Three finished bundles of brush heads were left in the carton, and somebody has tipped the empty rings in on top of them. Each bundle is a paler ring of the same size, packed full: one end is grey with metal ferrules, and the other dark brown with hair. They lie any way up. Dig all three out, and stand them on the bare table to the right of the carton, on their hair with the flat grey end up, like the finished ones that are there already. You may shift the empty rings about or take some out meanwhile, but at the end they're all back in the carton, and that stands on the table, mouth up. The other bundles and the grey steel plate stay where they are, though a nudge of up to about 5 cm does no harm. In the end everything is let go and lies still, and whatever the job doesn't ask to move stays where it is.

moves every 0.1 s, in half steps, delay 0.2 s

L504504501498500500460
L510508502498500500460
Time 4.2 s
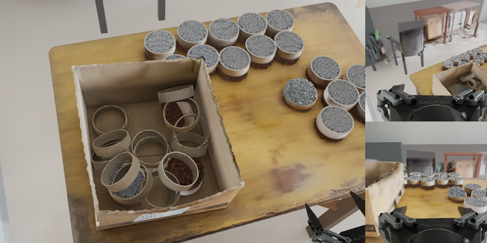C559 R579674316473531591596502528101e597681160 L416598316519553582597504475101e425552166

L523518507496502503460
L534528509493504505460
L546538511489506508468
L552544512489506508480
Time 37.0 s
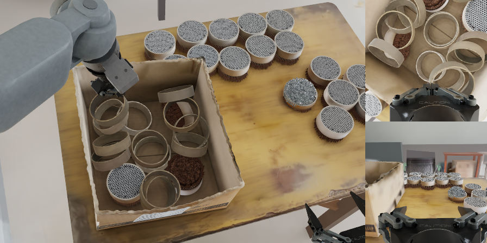C559 R579674316473531591596502528101e597681160 L473684378511597523426523437003e424587282

L498516502
L500518500e488516504
L500516498e488518504
L501514496
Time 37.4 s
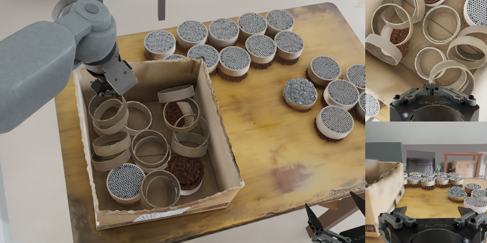C559 R579674316473531591596502528101e597681160 L473687379510596524425524438003e424589283

L500510500
L500512502
L500508500
L498502502
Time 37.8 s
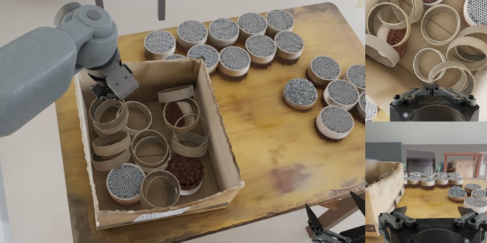C559 R579674316473531591596502528101e597681160 L473690379511597524426523437003e423591284

hold
hold
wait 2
L500500500500502500540
L500500500500500500540
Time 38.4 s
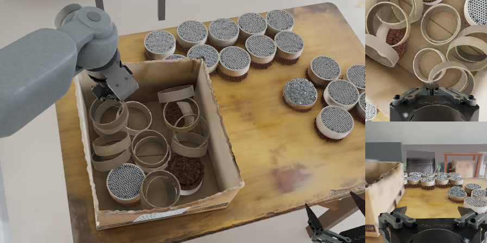C559 R579674316473531591596502528101e597681160 L473690379510597524426523437003e423592284

L500500500500500500540
L500500500500500500540
L500500500500500500540
L500500500500500500540
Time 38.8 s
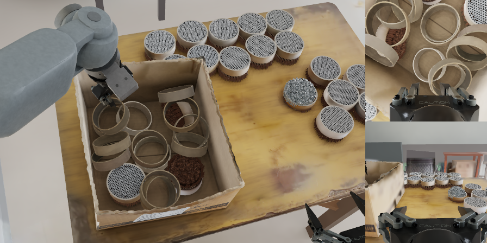C559 R579674316473531591596502528101e597681160 L473690379510597524425523438054e423592284

L500500500500500500532
L500500500500500500519
L500500500500500500508
hold
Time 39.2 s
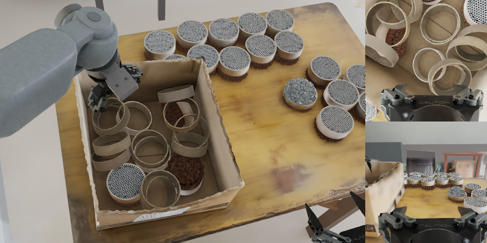C559 R579674316473531591596502528101e597681160 L473690379510597524425523438099e423592284

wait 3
L500492498
L500486498
L497470496
L497460496
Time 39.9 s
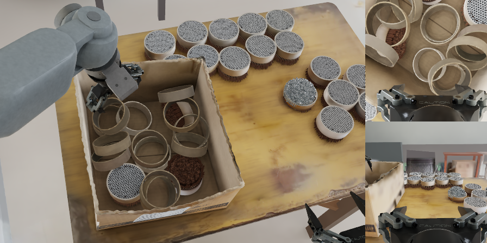C559 R579674316473531591596502528101e597681160 L473689379510597524425523438101e423591283

L515456480498508500500
L535458460494518503500
L549474448493528505500
L555488447493530505500
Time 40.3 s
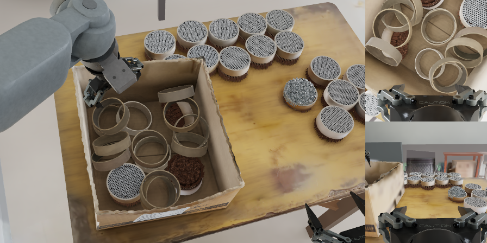C559 R579674316473531591596502528101e597681160 L475680375511597521422522442101e423587282

L540498458493522505500
L540500460492522503500
L546502453492526503500e509504505
L540502460494522503500e505506505
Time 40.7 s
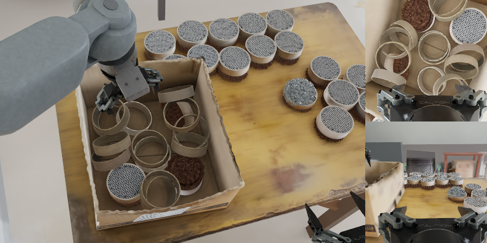C559 R579674316473531591596502528101e597681160 L484679366511598514412517456101e425585281

L542506459494522503500
L546510453493526505500
L540508460495522505500
L540512460495522505500
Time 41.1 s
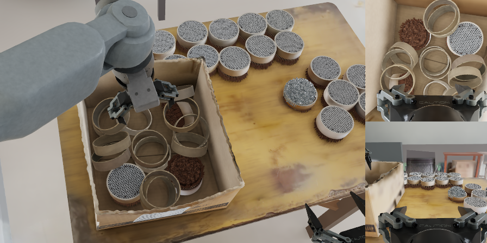C559 R579674316473531591596502528101e597681160 L493680357511599508405513471101e427585282

L544514455495528505500e512514510
L542514459494524503500e508518511
L540518460494522501500
L542522457496526503500
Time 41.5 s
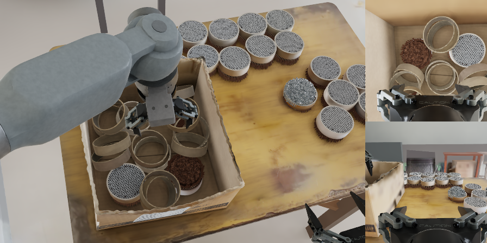C559 R579674316473531591596502528101e597681160 L501682348510599503401510487101e431587284

L542522457496524503500
L531526467496516503500
L521528479496512503500e504532516
L519528479496512503500e500536516
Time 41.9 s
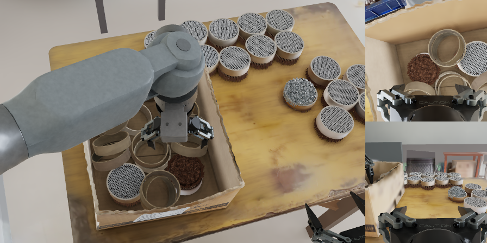C559 R579674316473531591596502528101e597681160 L508686341508600499400508501101e434589286

L518522483498508500500
L512514488500506500500
L512514488498506500500
L507510493
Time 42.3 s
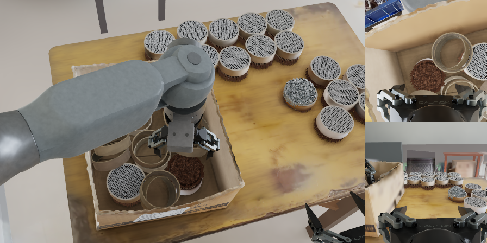C559 R579674316473531591596502528101e597681160 L511691338507600497401507507101e435594288

L504510497e495522507
L500512502e491524507
L500514500
L500512502
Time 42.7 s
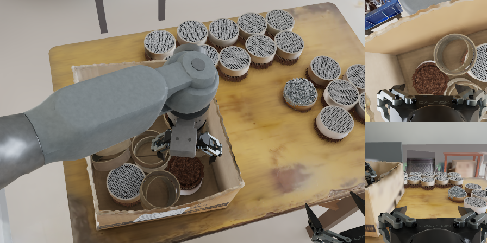C559 R579674316473531591596502528101e597681160 L512694337507600496401507509101e435596289

L500508502
L500504500
hold
hold
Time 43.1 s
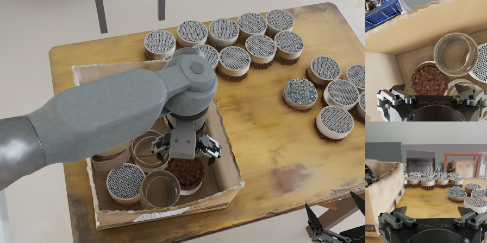C559 R579674316473531591596502528101e597681160 L512695338507600496401507509101e435598289

hold
L500510500
L498518500
L498538498
L500550498
L499536494
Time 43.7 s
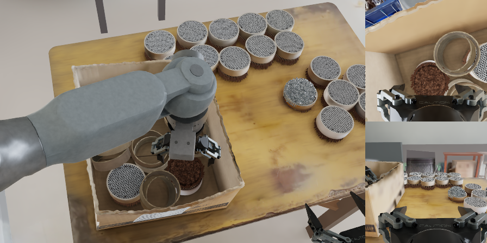C559 R579674316473531591596502528101e597681160 L512699338507600497401508509101e435600290

L501528496
L504530499e497534509
L502534498e495538509
L502524498
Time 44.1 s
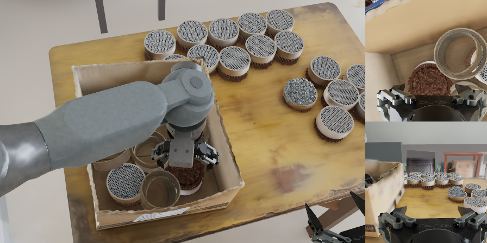C559 R579674316473531591596502528101e597681160 L512706338507600497401507509101e435604291

L500516502
L502514500
L500514500
L500516500e497522505
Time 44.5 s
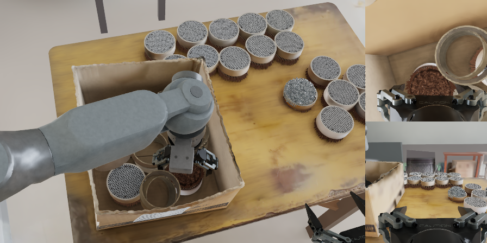C559 R579674316473531591596502528101e597681160 L513711337507600496401507509101e434609292

L500516500e497526505
L502508500
L500504502
L498506502
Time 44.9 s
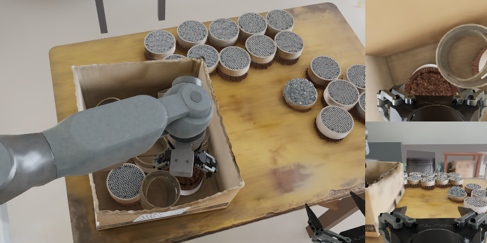C559 R579674316473531591596502528101e597681160 L513713337507600496401507509101e434612292

L500506500
hold
hold
hold
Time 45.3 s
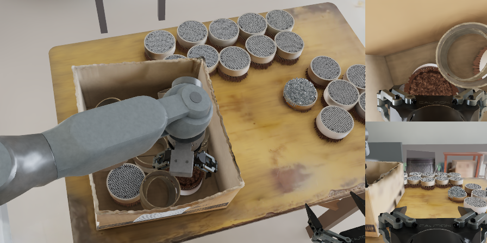C559 R579674316473531591596502528101e597681160 L513714337507600496401507509101e434613293

L500500500500502500460
L500500500500502500460
L500500498500500500460
L500500498500500502460
L500500498500500500460
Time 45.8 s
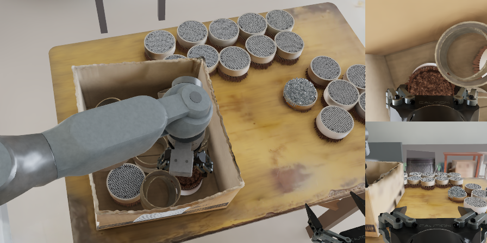C559 R579674316473531591596502528101e597681160 L513714338507600497401507509082e434613293

L500500498500502500460
hold
hold
R496498501501498504500 L500496500
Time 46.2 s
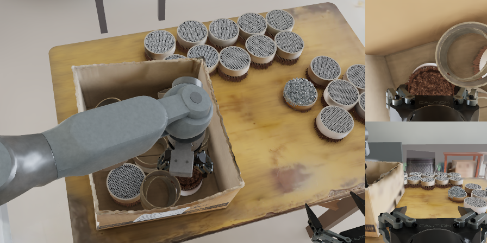C559 R579674316473531591596502528101e597681160 L513714337507600497401507510081e434613293

R494496501501496506500 L502490498
R490488501500492512500e530472500 L503478495
R486482502501488518500e541464502 L505468495
R488486502501488518500 L508454497
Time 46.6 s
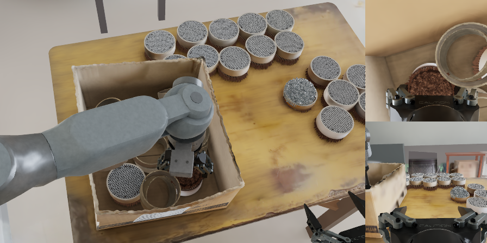C559 R577672316467529590594508532101e599680161 L513713337506600496401507510081e434611292

R488484500501488520500 L508444499
R488478502501488518500e531474507 L506432499499496496490
R490480503500488516500e539464506 L502426498497496492490
R494492501499492510500 L498436500497496492490
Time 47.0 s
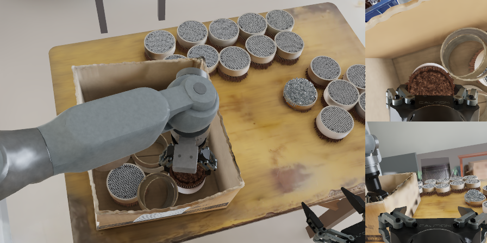C559 R574667316455522587589521541101e604676162 L514702335507600495401508509081e433606291

R492490499500490514500 L498438498493490483490e469466484
R486482498501486518500e526478512 L497432494488486473490e452470479
R488480502499486520500e533472515 L492428499486484472490
R486486500497486519500 L501434494485486470490
